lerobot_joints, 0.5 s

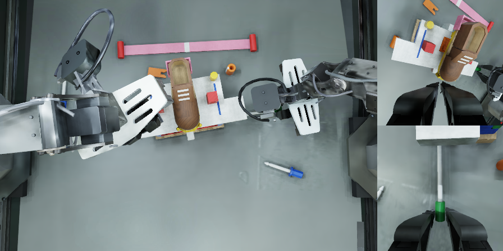R joints -33 -4 48 21 39 -57, 111 -203 39, -12 24 -96, 98 18 -7, 15. L joints 8 -4 9 5 65 -115, 65 53 226, 12 -33 -94, 49 -80 35, 0. Camera 24 -4 714, 7 0 -100, 0 -100 -1
{"right_j1.pos": -33.0, "right_j2.pos": -4.3, "right_j3.pos": 47.9, "right_j4.pos": 20.7, "right_j5.pos": 38.8, "right_j6.pos": -56.8, "right_grip.pos": 24, "left_j1.pos": 7.8, "left_j2.pos": -3.6, "left_j3.pos": 8.5, "left_j4.pos": 5.0, "left_j5.pos": 64.6, "left_j6.pos": -115.3, "left_grip.pos": 0}

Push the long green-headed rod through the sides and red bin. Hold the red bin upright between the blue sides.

{"right_j1.pos": -33.0, "right_j2.pos": -4.3, "right_j3.pos": 47.9, "right_j4.pos": 20.7, "right_j5.pos": 38.7, "right_j6.pos": -56.9, "right_grip.pos": 0, "left_j1.pos": 8.0, "left_j2.pos": 7.3, "left_j3.pos": 13.2, "left_j4.pos": 4.4, "left_j5.pos": 60.6, "left_j6.pos": -115.7, "left_grip.pos": 0}
